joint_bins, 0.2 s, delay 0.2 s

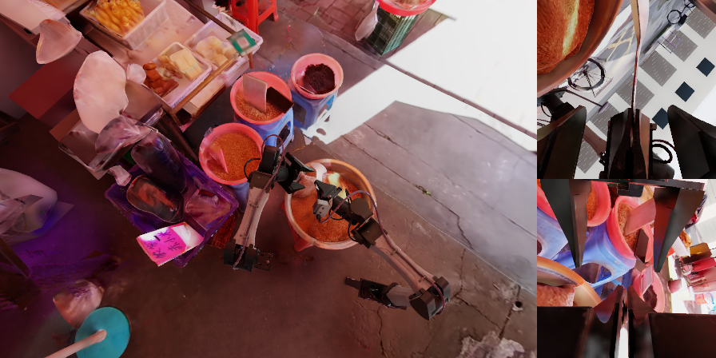R joints 51 96 77 10 -13 -54, 331 116 786, 43 89 -16, 62 -16 77, 5. L joints -1 86 81 -48 44 -76, 346 162 773, 43 -71 -56, 66 -18 73, 78. Camera 44 233 1671, 28 7 -96, 26 -97 0

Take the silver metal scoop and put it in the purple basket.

128 128 128 128 128 128 0 128 128 128 129 128 128 229
